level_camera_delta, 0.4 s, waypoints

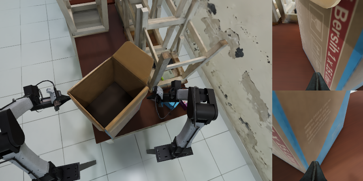R 147 867 319, -89 44 12, 17 8 98, 0. L -323 814 289, 85 35 39, 42 0 -91, 0. Camera 1065, 7 92 39, 100 -7 0

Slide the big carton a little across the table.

R472563519507481504500 L507582432499498497500
